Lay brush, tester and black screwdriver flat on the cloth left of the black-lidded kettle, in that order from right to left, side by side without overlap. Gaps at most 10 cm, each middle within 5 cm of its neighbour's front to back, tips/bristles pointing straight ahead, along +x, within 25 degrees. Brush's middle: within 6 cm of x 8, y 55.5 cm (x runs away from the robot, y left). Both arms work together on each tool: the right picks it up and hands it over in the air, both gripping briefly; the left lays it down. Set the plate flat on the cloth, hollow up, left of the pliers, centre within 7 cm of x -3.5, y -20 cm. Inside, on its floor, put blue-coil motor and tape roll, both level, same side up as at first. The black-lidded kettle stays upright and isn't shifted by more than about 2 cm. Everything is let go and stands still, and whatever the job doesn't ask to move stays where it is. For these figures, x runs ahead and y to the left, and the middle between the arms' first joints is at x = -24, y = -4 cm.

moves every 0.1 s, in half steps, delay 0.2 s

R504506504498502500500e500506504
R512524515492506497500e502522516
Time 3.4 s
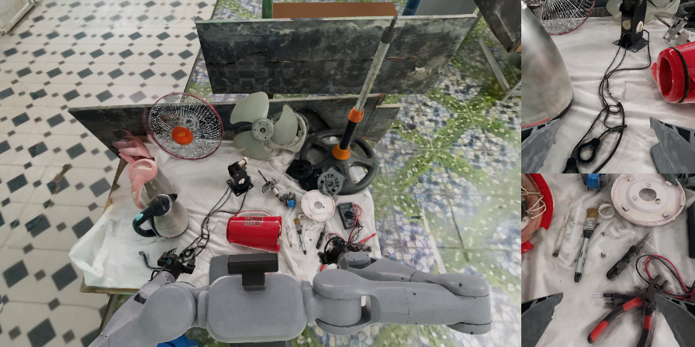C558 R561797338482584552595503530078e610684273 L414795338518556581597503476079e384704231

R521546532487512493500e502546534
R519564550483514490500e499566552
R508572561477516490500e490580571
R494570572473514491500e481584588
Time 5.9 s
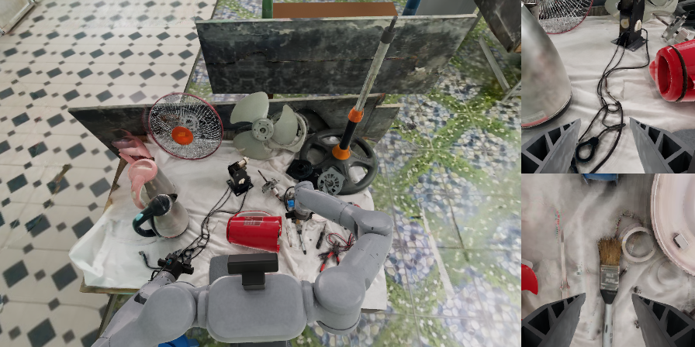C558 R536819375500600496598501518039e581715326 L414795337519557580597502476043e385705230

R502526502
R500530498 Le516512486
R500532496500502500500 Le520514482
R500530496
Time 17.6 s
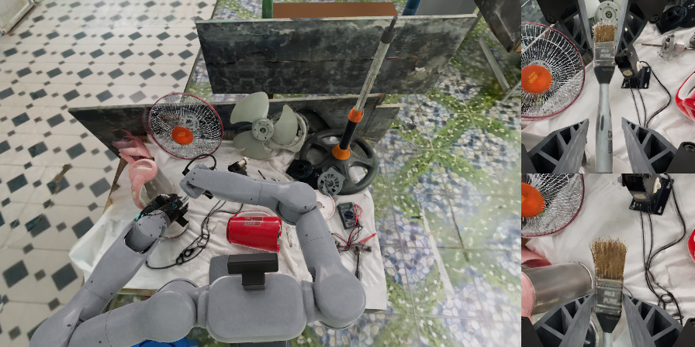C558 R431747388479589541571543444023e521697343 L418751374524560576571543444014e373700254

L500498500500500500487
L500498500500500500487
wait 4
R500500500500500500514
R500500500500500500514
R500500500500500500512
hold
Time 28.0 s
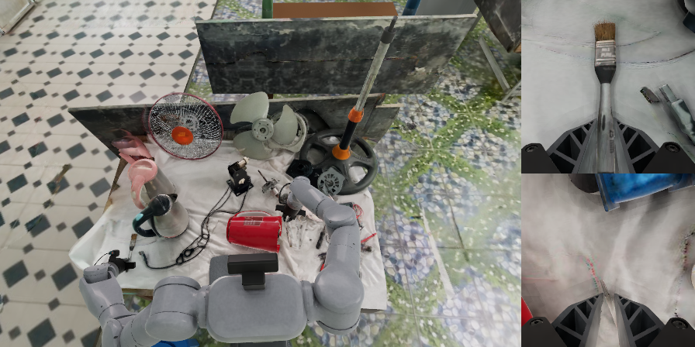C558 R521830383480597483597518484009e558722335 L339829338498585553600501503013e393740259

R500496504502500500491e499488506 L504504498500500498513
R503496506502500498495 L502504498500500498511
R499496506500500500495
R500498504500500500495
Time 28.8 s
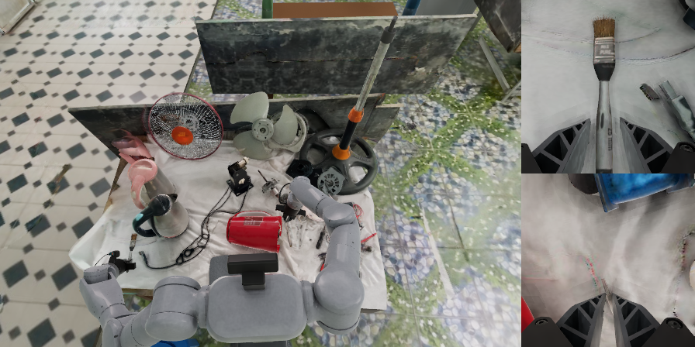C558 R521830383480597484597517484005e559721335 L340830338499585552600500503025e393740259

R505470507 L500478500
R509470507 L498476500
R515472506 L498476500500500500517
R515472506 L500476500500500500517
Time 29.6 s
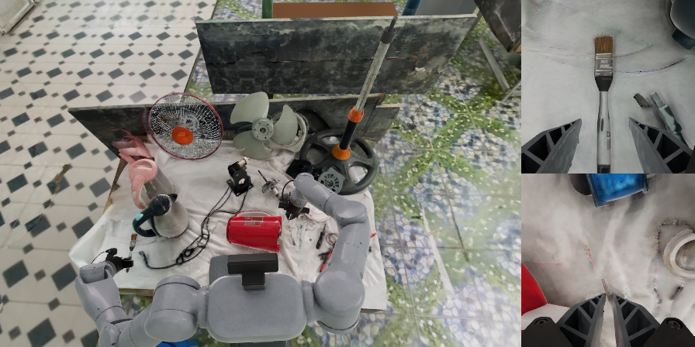C558 R525821382480597483597517484005e567715335 L340822338499585552600500503041e393739255

R507486507 L500490500
R501492506
R500498504
R500498504
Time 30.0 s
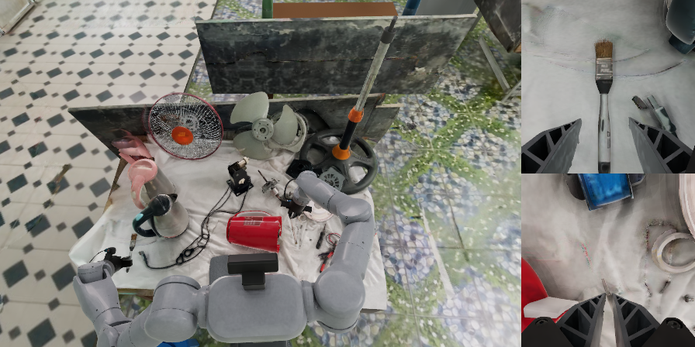C558 R526819382480597484597517484005e568712335 L340820338499585552600500502041e392738254

R500498504
R500498504
R500498504
R500498504
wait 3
L496494502500500502500e500498498
L489478509503500508500e497494492
L478452522506502515500e492484485
L472428533510504519500e484476482
L473404547514506524500e480468478
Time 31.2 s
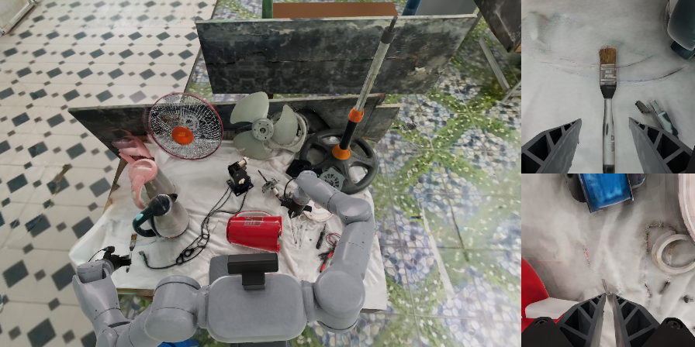C558 R526819383480597484597517484005e568712335 L338815340495584554600505503041e391736252

L486388557515510526500e476460475
L503374567517514528500e474452475
L528368573517516528500e472448475
L558368577517520526500e472444479
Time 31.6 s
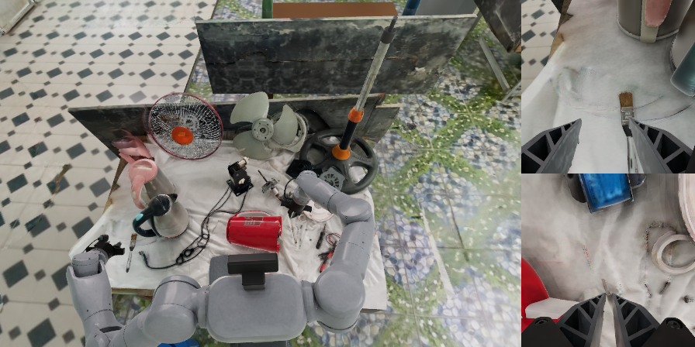C558 R526819383480597484597517484005e568712335 L334793352484575564598522499041e387729248

L590374578518524522500e472440483
L621386573516528518500e473438489
L648402562514530516500e474440495
L668418548511532511500e476442501
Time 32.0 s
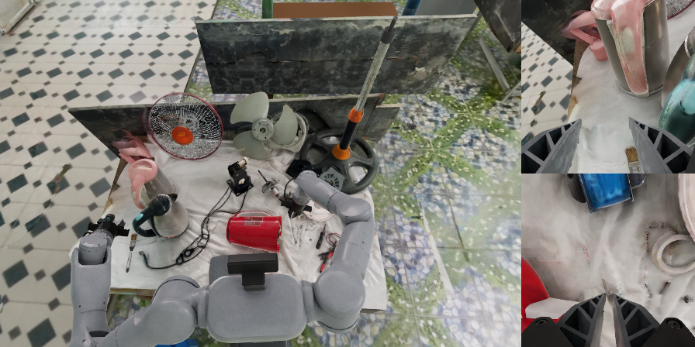C558 R526819383480597484597517484004e568712335 L351767368484563576592537489041e382717245

L682438531508532505500e477446508
L683452515506530501500e479450512
L679466497502530498500e482456514
L665476483500528496500e484462516
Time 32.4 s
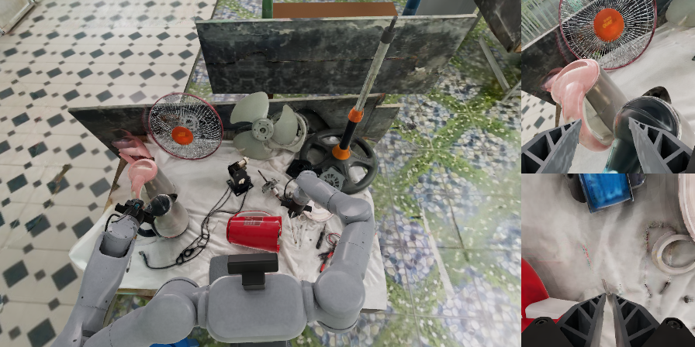C558 R526819383480597484597517484004e568712335 L386752376498556583587542474041e377707246

L643482477500524496500e488468517
L617490474498518496500e490476515
L587494475498514496500e493484511
L552496483498510498500e497490506
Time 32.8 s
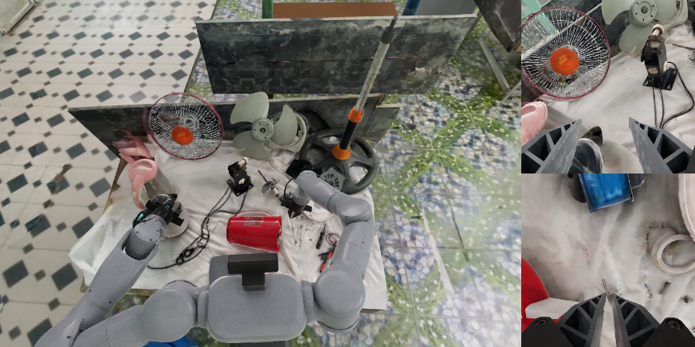C558 R526819383480597484597517484004e568712335 L415748372513556582582540460041e375700248

L519498494e498496504
hold
hold
hold
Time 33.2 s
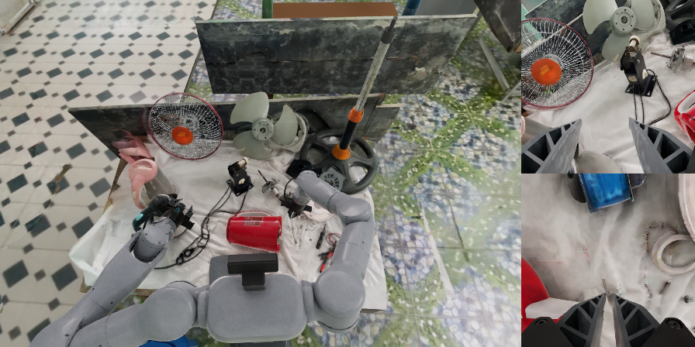C558 R526819383480597484597517484004e570710335 L421748370517556581581539456041e374699250

hold
R528468525504508500496e521480496
R583398575514528505496e564440485
R629336610523542510496e596410466
R619350595523538510496e585422461
R562422543514518505496e543460476
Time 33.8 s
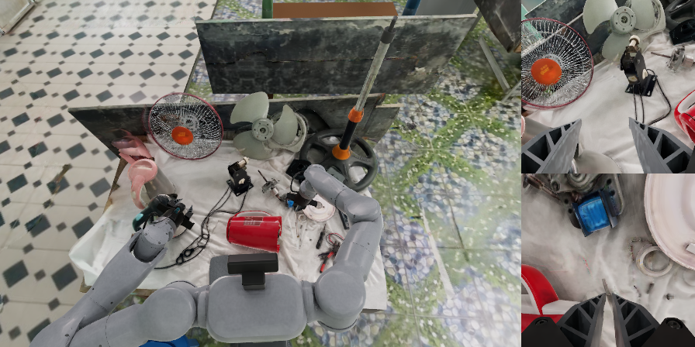C558 R539802395474596495593523471004e576705333 L421748370517556581581539456041e374699250

R515482506
R498502496
hold
hold
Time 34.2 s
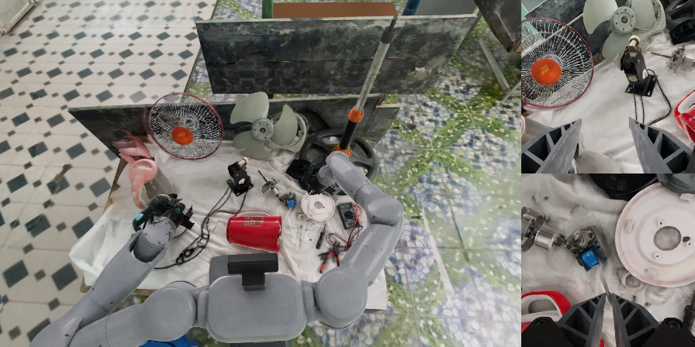C558 R546792400472596502590527465004e583698330 L421748370517556581581539456041e374699250

R494498503e496500504
R472494517504500498496e487500511
R442486536511502495496e476500520
R408474551515502496496e461502526
R375462557518502498496e448502533
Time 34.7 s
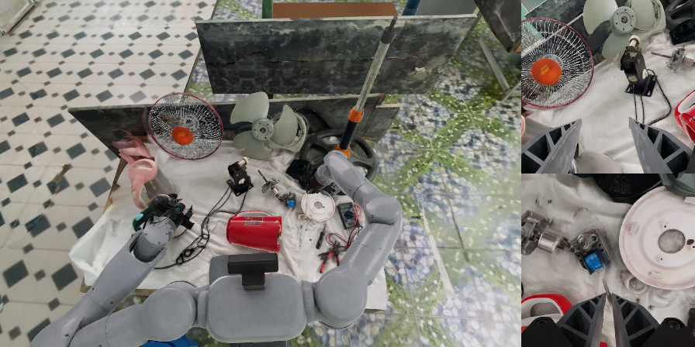C558 R542792404474596506589526464004e580698332 L421748370517556581581539456041e374699250

R349454555520502498496e438502538
R328444544520504498496e426500538
R312432532518506502496e418500538
R300424513515508506496e410500535
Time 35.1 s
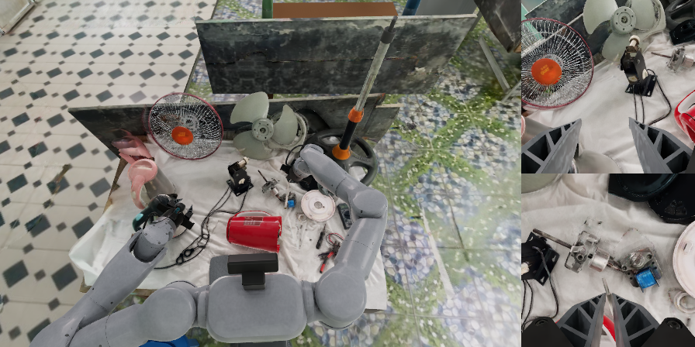C558 R516783416478595521588529463004e569698338 L421748370517556581581539456041e374699250

R296420491513510507496e407498528
R297420464509510511496e405498522
R305420443505510513496e406498516
R321422427499512512496e406496510
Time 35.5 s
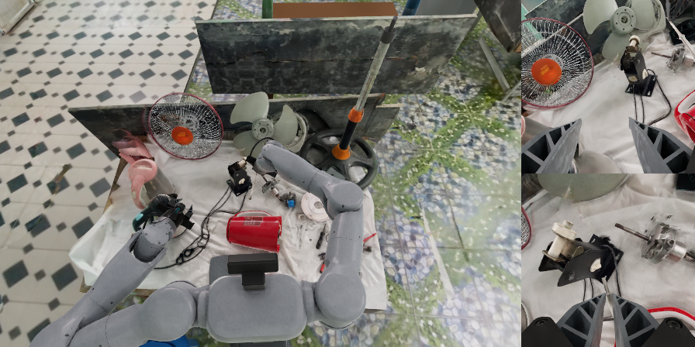C558 R478767417477592533583536458004e552698344 L421748370517556581581539456041e374699250

R336428412495510514496e411496505
R355436406493508513496e422496500
R379446407491506511496e432496497
R404454416491504509496e444496494
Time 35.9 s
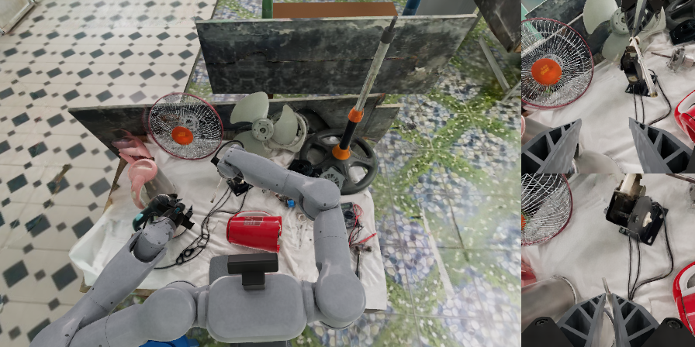C558 R447753402473590534575542448004e536697345 L421748370517556581581539456041e374699250

R432466435493504507496e460498494
R460480460495502506496e476498495
R482492482e490500499
R497498494
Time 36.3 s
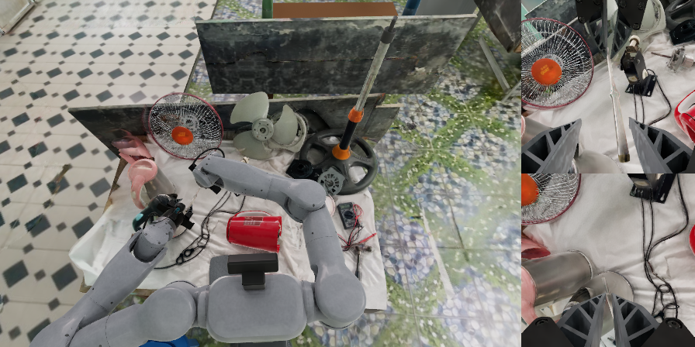C558 R433746389469590530571543444004e527696344 L421748370517556581581539456041e374699250

hold
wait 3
L502504504
L501506506
L501508506
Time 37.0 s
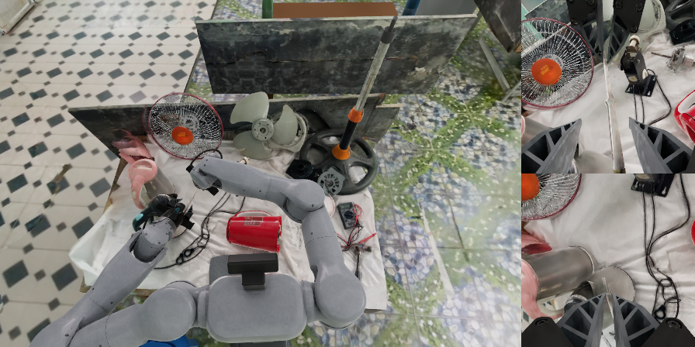C558 R432746388469590530571543444004e526696344 L421748370517556581581539456041e374699250

L499508508
L499506506e499512506
L499506506e500512504
L499504508
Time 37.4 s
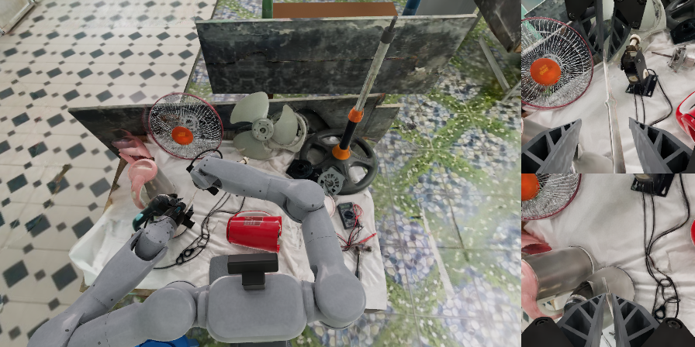C558 R432746388469590530571543444004e526696344 L422750371517557581581539456041e373698252

L499504508
L503506508
L501506508
L501504506
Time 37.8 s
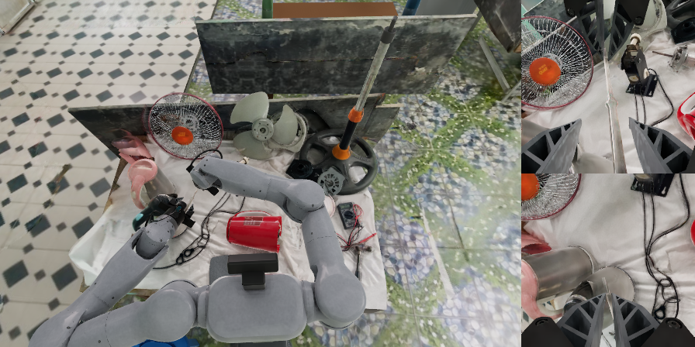C558 R432746388469590530571543444004e526696344 L422750373517556581581539456041e373699254

L501504506
L501506506
L501506506
L502502504500498500460
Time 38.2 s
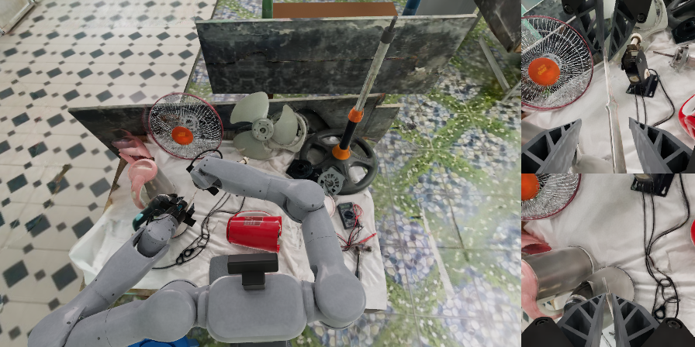C558 R432746388469590530571543444004e526696344 L422751374517556581581539456041e372698256

L500500502500498500460
L502500500500500500473
L500500500500500500491
L500500500500500500491
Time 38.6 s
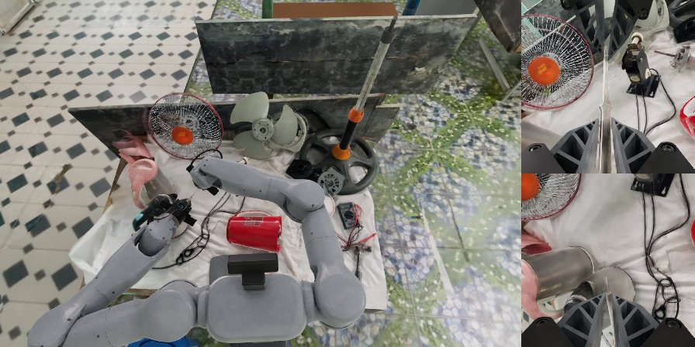C558 R432746388469590530570543444004e526696344 L422752375516556581581539456010e372698257

L500500500500500500491
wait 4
R500500500500500500532
R500500500500500500532
R500500500500500500524
R500500500500500500505
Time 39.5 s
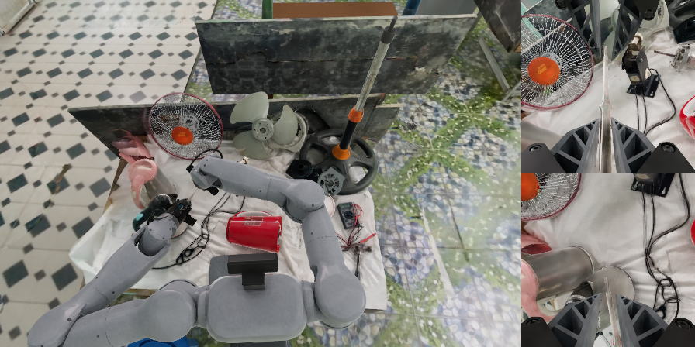C558 R432746388469590530570543444030e526696344 L422752375516556581581539456010e372698257

hold
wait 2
R502492498
R505484494
R504480496
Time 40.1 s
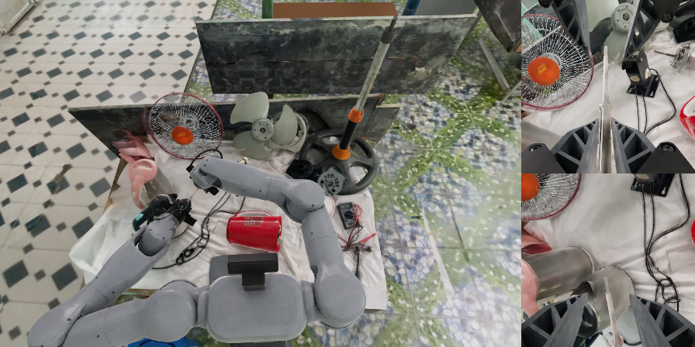C558 R432746388469590530571543444035e527696344 L422752375516556581581539456010e372698257

R504482498e502510500
R504488500e500514498
R498498496
hold
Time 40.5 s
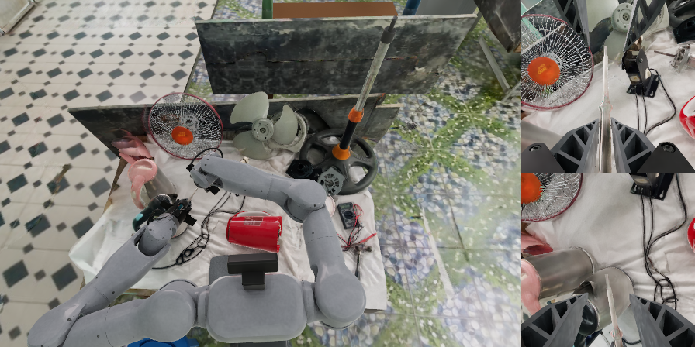C558 R433743387469590530570543444035e527697344 L422752375516556581581539456010e372698257

hold
hold
L494500503e500502498
L473502509502496502491e502504496
L442506520502490502491e503508492
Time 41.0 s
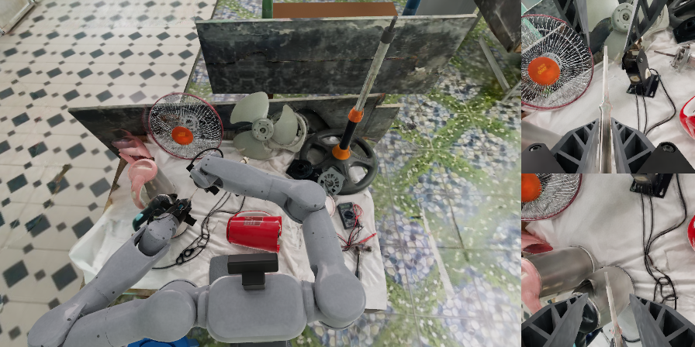C558 R433743387469590530570543444035e527697344 L421752375516556581581539457010e372698257

L415510527502486502491e505514490
L386512530502484504491e505520488
L364516528500480504491e507524487
L343522524500476504491e509530487
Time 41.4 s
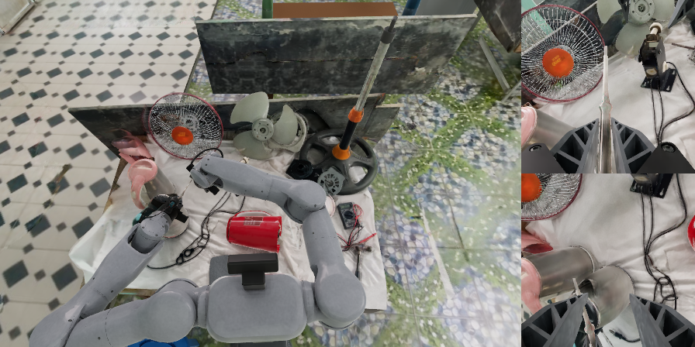C558 R433743387469590530570543444035e527697344 L406754379509556582583541463010e373701255

L332528512500474502491e511534489
L323538497496472500491e511538489
L321548483494472497491e513542493
L326558468492472495491e514546497
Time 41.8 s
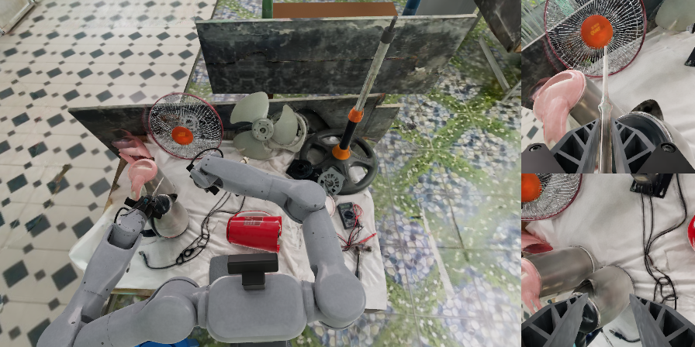C558 R433743387469590530570543444035e527697344 L374760382494558581587542476010e375707253

L338574451489472491491e516548502
L358588439487474487491e517550506
L379598429486476484491e519550510
L403608423486478482491e519548514
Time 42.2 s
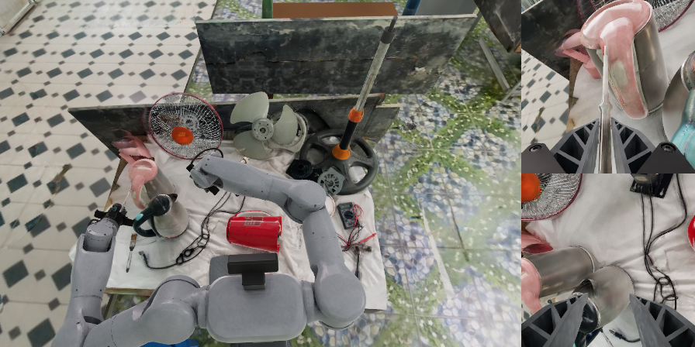C558 R433743387469590530570543444035e527697344 L342775373484565574592536488010e378716254

L430612422484480478491e518546518
L456614421482482476491e520544522
L478608427484486476491e520540524
L499604436486490476491e518536524
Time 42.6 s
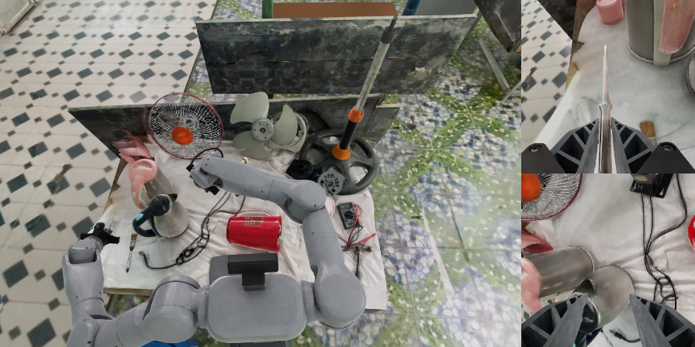C558 R433743387469590530570543444035e527697344 L326797356484576563598522497010e381725257

L510594443488490477491e515530526
L519580452490492479491e514526524
L522562462492496483491e512520519
L519546474493498487491e508514517
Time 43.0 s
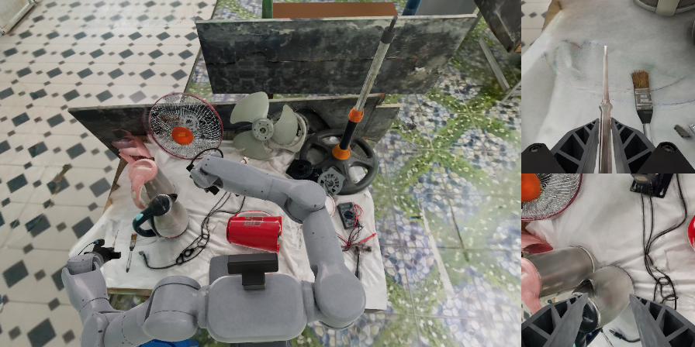C558 R433743387469590530570543444035e527697344 L328817344494583555600506502010e384731261

L511526487497498492491e505508511
L504510496e502504504
hold
hold
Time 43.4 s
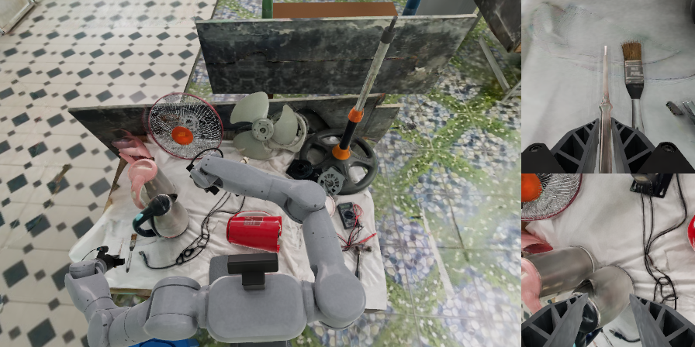C558 R433743387469590530570543444035e527697344 L330823340498585552600500503010e386733264

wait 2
R509508509502498498500e504500500
R535530534507496493500e520502502
R575560566509496487500e544506505
R621590589512496481500e566508505
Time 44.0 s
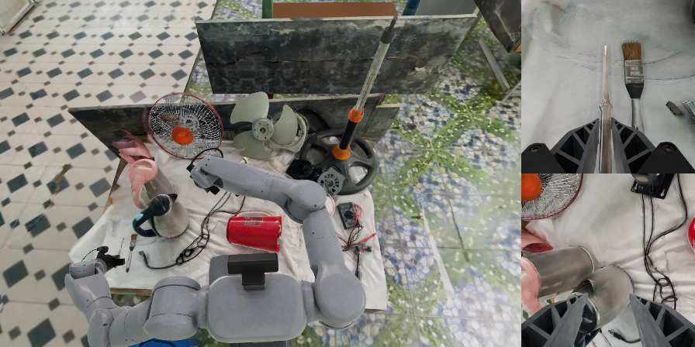C558 R435745389469590531573543447035e530698345 L330823340498585552600500503010e386733264

R664618600511492475500e586512503
R702640590503488470500e599512496
R736656569497488472500e608512487
R764664536489490473500e617512478
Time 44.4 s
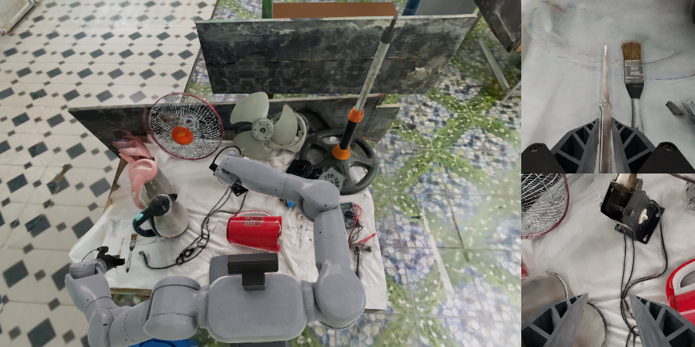C558 R468770408482592534585532459035e546700344 L330823340498585552600500503010e386733264

R674602512490498483500e574508484
R678598487484498484500e571506477
R717620448473488487500e590504465
R683594459481500488500e571502471
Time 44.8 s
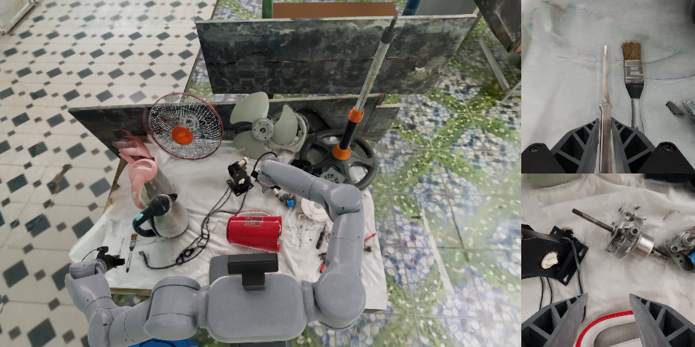C558 R506794407491597523592518464035e563701340 L330823340498585552600500503010e386733264

R675580438479504492500e568502467
R684586397468498499500e573500457
R725594367460504494500e582500448
R683566370466508498500e567500453
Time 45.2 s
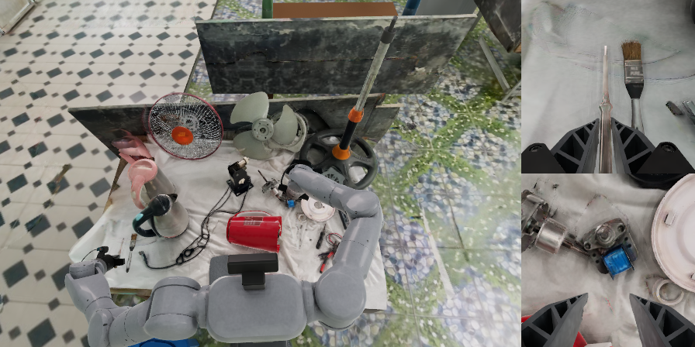C558 R538811394494600507593508465035e575702335 L330823340498585552600500503010e386733264

R628540395476508501500e550498461
R580522432484506500500e531498475
R533508471494504499500e513500489
R508502497
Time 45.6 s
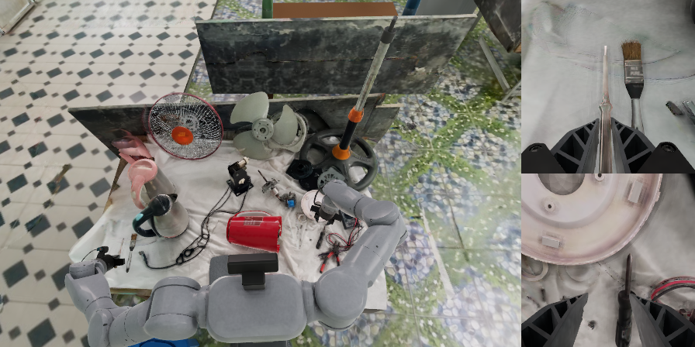C558 R565821372495599487592500461035e585702328 L330823340498585552600500503010e386733264

hold
hold
hold
R502510500500502500488 L500508500
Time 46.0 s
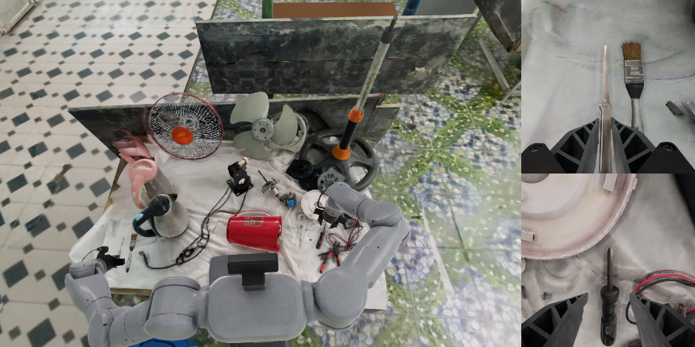C558 R566821372495599487592500460035e586702327 L330823340498585552600500503010e386733264

R502520500500502500488 L500516500
R500528498500502500493 L502522500
R500530498 L500524500
R502528498 L500522500
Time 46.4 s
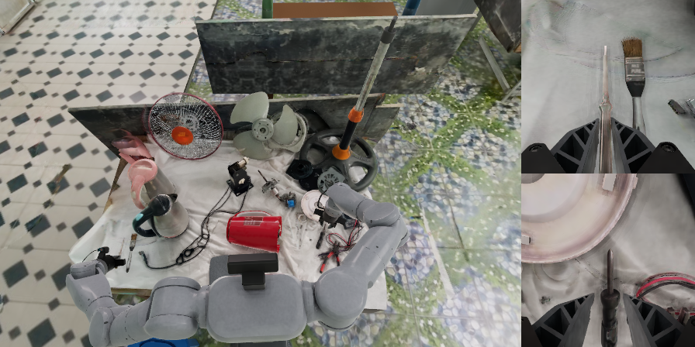C558 R566824372494599488591500459024e585704327 L331825340499585552600500503010e386734266

R500526498e494528497 L500520500
R500520498e497524494 L500514502
R499516494 L500508502
R502510496 L500504502
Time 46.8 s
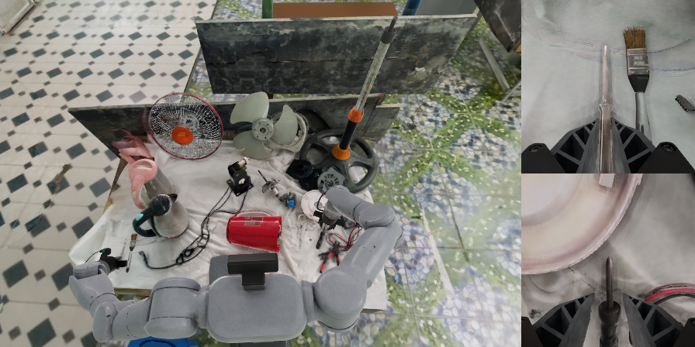C558 R566829372494599488591500459024e584707327 L331829340499585552600500503010e387735269

R498506500 L500504500
R500502502500500500476 L500504500500500500517
R500500502500500500476 L500502498498500500517
R500500502500500500489 L500500498498500500513
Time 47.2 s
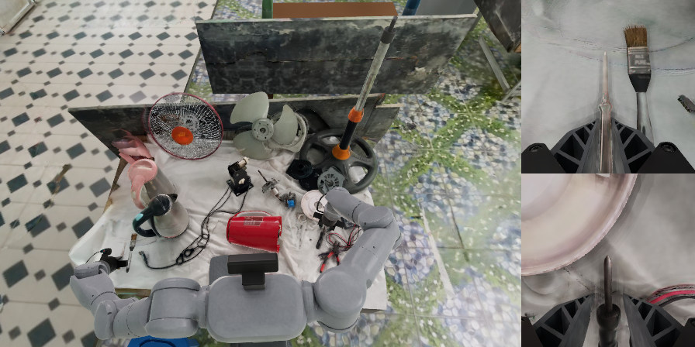C558 R566830371494599487591500459011e583709327 L330830341498585553600500503012e387735270

R498500500500500500494
R500500500500500500494
R500500500500500500494
hold
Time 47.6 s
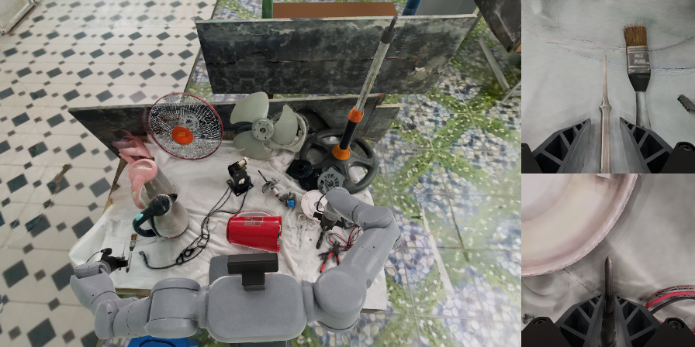C558 R566830371494599487591500459006e583709327 L331830341499585552600500503025e387735270

R500490500 L498496500
R500482500 L498490500
R504474504 L498488500
R508472505 L498488500
R510470503e522490484 L498488500
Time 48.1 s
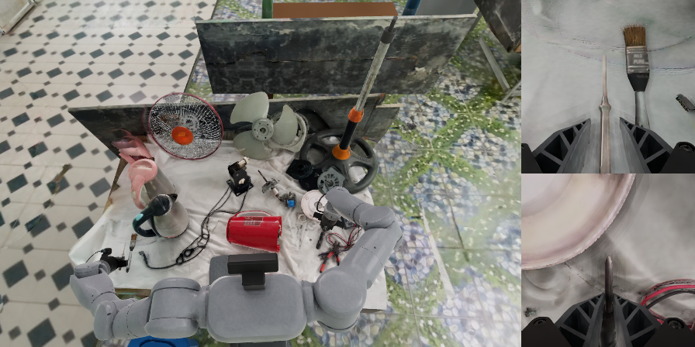C558 R566827370494599487591500459006e585707326 L331829340499586552600500503025e387735269

R512470503e522492482 L498486502
R510474501 L498484502
R512476497 L498484502
R510474501 L498486500502500502517
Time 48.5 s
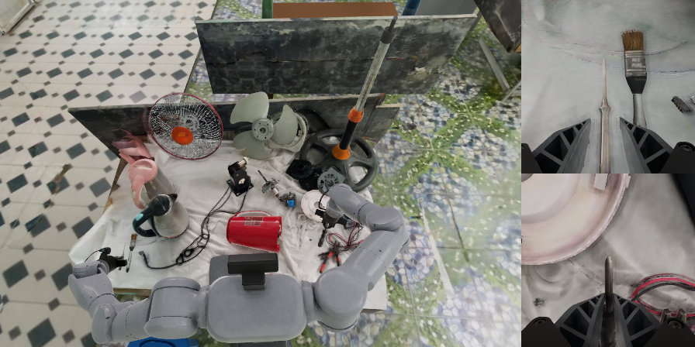C558 R568823370494599487591500459006e588705324 L331827340499586552600500503025e386734267

R510474501 L498488500502500502517
R508480503 L498492500500500500510
R506482503 L498492502
R506482501 L498490502
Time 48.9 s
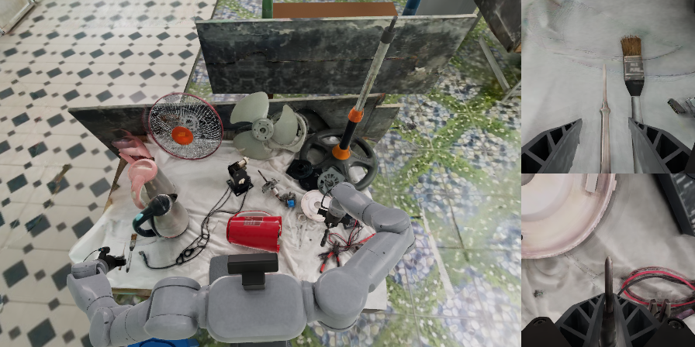C558 R570819370494599487591500459006e591703322 L331825340498585552600500503041e386734265

R506482501 L500490502
R506488503 L498492500
R504488502 L498494500
R504486502 L500494500
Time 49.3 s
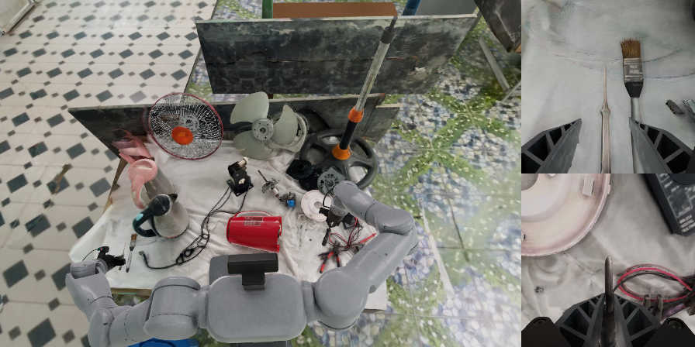C558 R571816370494599487591500459006e592701321 L331823340499585552600500503042e386733264

R506484503 L500492502
R506486503 L498492502
R504490502e507504489 L498494502
R502490502e507504489 L500496500
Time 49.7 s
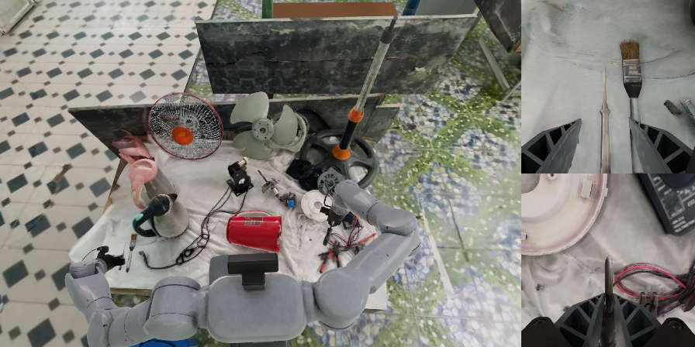C558 R572814370494599487591500459006e593700320 L331822340499585552600500503042e386733263

R502494496 L500496500
R504494496 L498496502
R504492498 L498496502
R502490502 L498496502
